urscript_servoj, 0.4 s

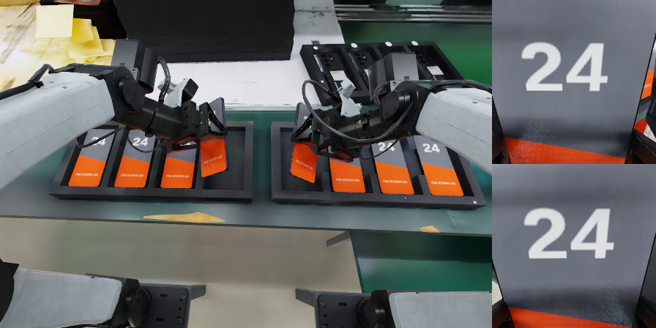R joints 3 93 61 -41 -37 13, 328 -113 115, 19 61 -76, -1 -78 -63, 78. L joints -4 93 64 -43 37 -13, 330 106 126, 19 -61 -77, 0 -78 62, 78. Camera 59 8 561, 43 3 -90, 4 -100 -1
servoj([0.0449, 1.6304, 1.0648, -0.7237, -0.6503, 0.2184]) # right
rq_move(52) # right
servoj([-0.0662, 1.6232, 1.1086, -0.7583, 0.6433, -0.2338]) # left
rq_move(51) # left

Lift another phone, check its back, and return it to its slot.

servoj([0.2020, 1.6715, 1.1859, -0.8416, -0.2730, 0.2726]) # right
rq_move(80) # right
servoj([-0.2592, 1.6855, 1.2300, -0.8662, 0.2525, -0.3552]) # left
rq_move(78) # left
